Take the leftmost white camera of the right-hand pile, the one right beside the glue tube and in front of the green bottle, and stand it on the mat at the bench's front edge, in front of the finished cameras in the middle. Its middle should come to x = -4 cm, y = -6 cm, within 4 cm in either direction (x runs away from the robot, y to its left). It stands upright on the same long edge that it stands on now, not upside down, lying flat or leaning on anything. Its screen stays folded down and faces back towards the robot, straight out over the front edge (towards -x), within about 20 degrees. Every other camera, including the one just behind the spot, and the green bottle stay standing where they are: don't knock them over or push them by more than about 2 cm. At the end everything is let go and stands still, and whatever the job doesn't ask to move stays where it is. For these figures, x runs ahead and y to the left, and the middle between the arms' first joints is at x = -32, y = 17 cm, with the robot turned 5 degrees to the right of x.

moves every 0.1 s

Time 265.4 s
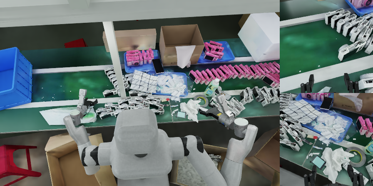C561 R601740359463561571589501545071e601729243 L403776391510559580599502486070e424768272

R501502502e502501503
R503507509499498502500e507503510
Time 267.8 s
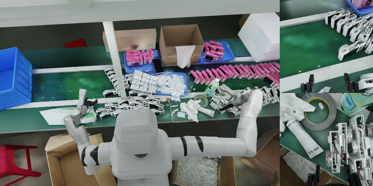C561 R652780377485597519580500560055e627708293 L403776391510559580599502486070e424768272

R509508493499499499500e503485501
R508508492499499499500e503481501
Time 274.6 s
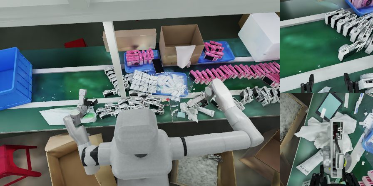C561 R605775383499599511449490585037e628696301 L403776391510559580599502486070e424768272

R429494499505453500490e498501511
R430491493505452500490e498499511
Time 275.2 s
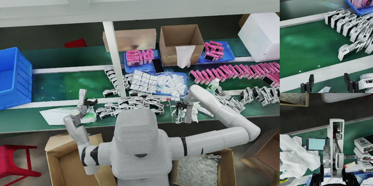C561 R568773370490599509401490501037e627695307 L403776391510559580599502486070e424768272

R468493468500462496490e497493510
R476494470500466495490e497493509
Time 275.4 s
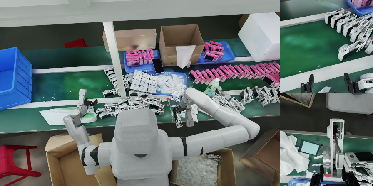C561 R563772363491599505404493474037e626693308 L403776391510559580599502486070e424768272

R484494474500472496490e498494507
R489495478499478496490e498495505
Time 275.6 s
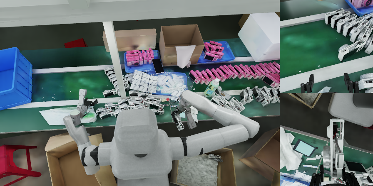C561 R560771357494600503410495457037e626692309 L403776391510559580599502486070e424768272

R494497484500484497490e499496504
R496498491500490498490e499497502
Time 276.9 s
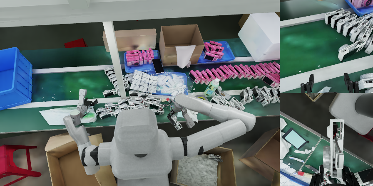C561 R551773357492600506423497437037e623690318 L403776391510559580599502486070e424768272

R472509511504487502490e486493528
R470510510503485502490e483491531
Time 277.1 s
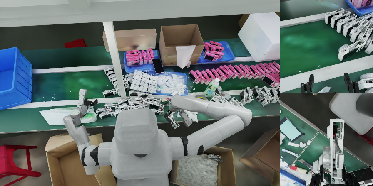C561 R545775359489599507430498429037e620688323 L403776391510559580599502486070e424768272

R469510509503483501490e480489531
R470510508504480501490e477487531
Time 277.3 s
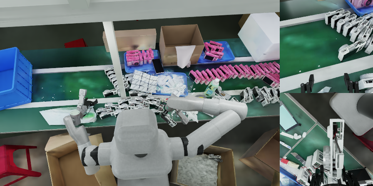C561 R539777361487599508440499420037e616686330 L403776391510559580599502486070e424768272

R472511504503478500490e475486530
R477512501502478498490e473485529
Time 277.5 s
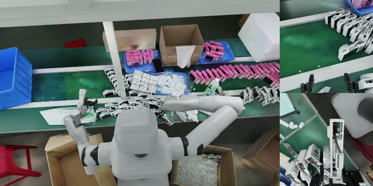C561 R534779361486599508450500413037e612684334 L403776391510559580599502486070e424768272

R480512500502477497490e471484527
R486512498501476495490e470483524
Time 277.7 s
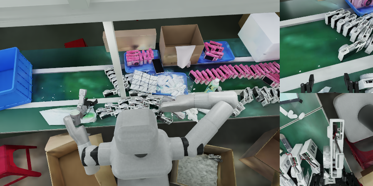C561 R530783361487599506470502405037e605680340 L403776391510559580599502486070e424768272

R493512497500477494490e470483521
R499512496500478493490e471483518
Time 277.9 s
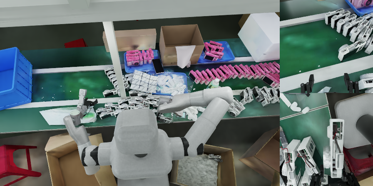C561 R529785360491600504487503401037e599677345 L403776391510559580599502486070e424768272

R504510497499479491490e472485515
R507508498499481491490e474486512
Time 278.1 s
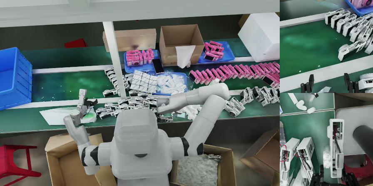C561 R530787359497600502502502400037e594674347 L403776391510559580599502486070e424768272

R509506501500484492490e477488509
R510504501499487493490e481490507
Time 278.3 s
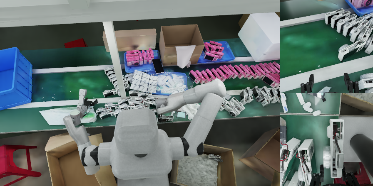C561 R532789358503600501513501401037e589672349 L403776391510559580599502486070e424768272

R507502502500491494490e486493505
R504501503500495496490e491496503
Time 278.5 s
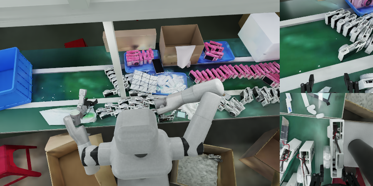C561 R533789358506600501519500402037e587671350 L403776391510559580599502486070e424768272

R502501501e496498501
hold
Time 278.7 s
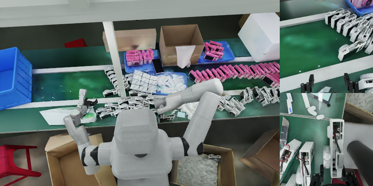C561 R534789358507600501520499402037e586670350 L403776391510559580599502486070e424768272

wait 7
R500501500
R500502500
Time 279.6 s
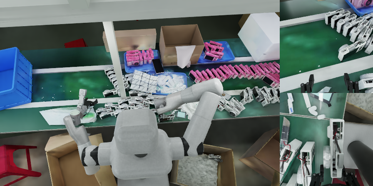C561 R534789359507600501520500402037e586670350 L403776391510559580599502486070e424768272

R500503500
R500504499e506510501
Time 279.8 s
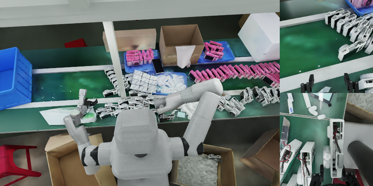C561 R534790359507600501520500402037e586671350 L403776391510559580599502486070e424768272

R500504499e507512501
R499504498
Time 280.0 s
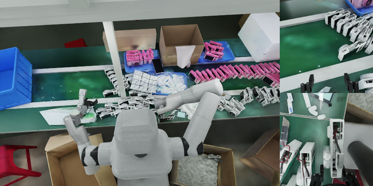C561 R534791359507600501520500402037e587673350 L403776391510559580599502486070e424768272

R500504499
R500502500
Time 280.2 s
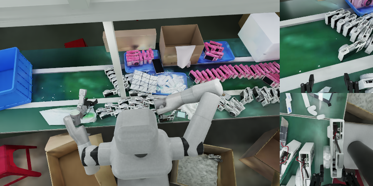C561 R534791359507600501520499402037e587674351 L403776391510559580599502486070e424768272

R500502500
R500503501
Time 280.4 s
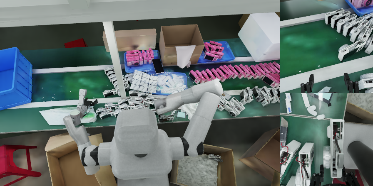C561 R534792359507600501520500402037e587674351 L403776391510559580599502486070e424768272

R500504500
R500504500e504508500
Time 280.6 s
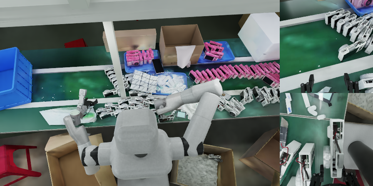C561 R534792359507600501520500402037e588675351 L403776391510559580599502486070e424768272

R500504499e505509500
R499504499
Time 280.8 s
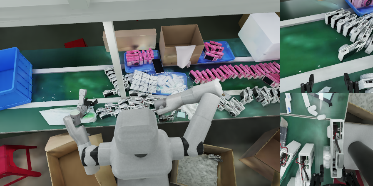C561 R534793359507600501520500402037e588676351 L403776391510559580599502486070e424768272

R500503499
R500503500
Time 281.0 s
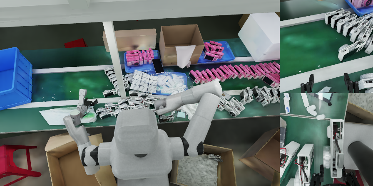C561 R534793359507600501520499402037e588677351 L403776391510559580599502486070e424768272

R500503500
R500504500
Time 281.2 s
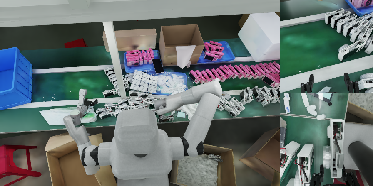C561 R534794359507600501520500402037e588677351 L403776391510559580599502486070e424768272

R500500500
hold
R500499500
hold
R500500500500500500514
R500500499500500500509
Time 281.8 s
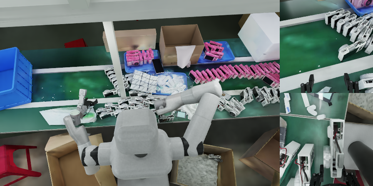C561 R534794359507600501520500402042e588677351 L403776391510559580599502486070e424768272

R500500499500500500506
hold
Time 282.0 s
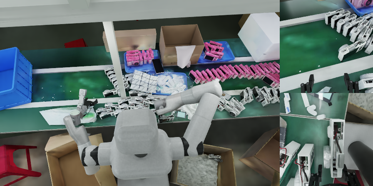C561 R534794359507600501520500402045e588677351 L403776391510559580599502486070e424768272

R500493499
R500486499
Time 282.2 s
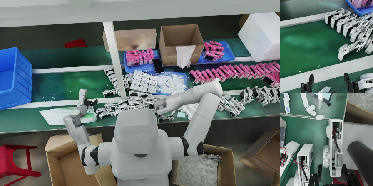C561 R534792358507600501520499402045e589676351 L403776391510559580599502486070e424768272

R500474501
R500466501
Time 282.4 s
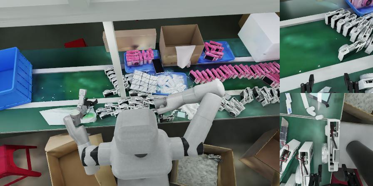C561 R534788358508600500520498402045e590674350 L403776391510559580599502486070e424768272

R502461501
R504460499
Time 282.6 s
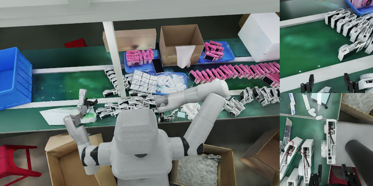C561 R534781357508600500520498402045e591669347 L403776391510559580599502486070e424768272

R503475501
R500491503
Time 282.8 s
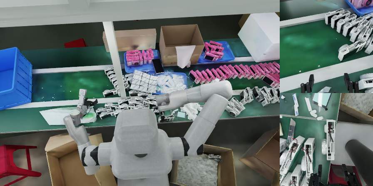C561 R535775358507600501520500402045e593665344 L403776391510559580599502486070e424768272

hold
hold
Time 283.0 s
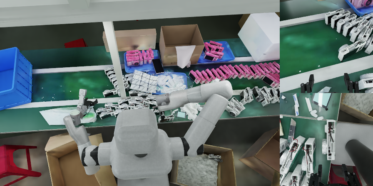C561 R535775358507600501520500402045e593664344 L403776391510559580599502486070e424768272

hold
hold
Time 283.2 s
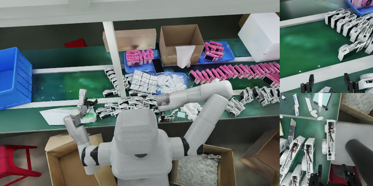C561 R535775358507600501520500402045e593664344 L403776391510559580599502486070e424768272

hold
hold
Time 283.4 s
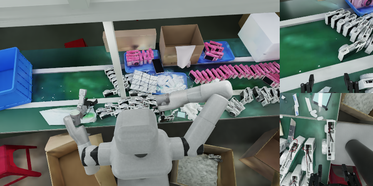C561 R535775358507600501520500402045e593664344 L403776391510559580599502486070e424768272

hold
hold
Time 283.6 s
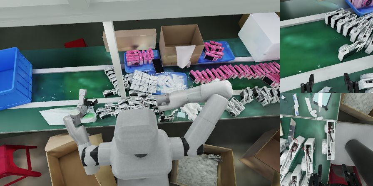C561 R535775358507600501520500402045e593664344 L403776391510559580599502486070e424768272

hold
hold
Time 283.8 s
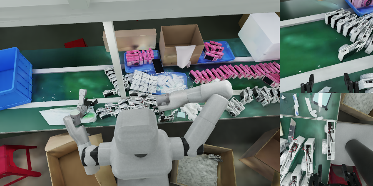C561 R535775358507600501520500402045e593664344 L403776391510559580599502486070e424768272

hold
hold
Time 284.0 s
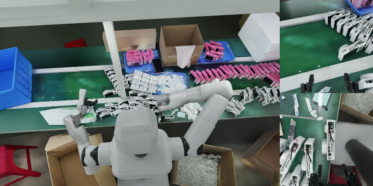C561 R535775358507600501520500402045e593664344 L403776391510559580599502486070e424768272

done
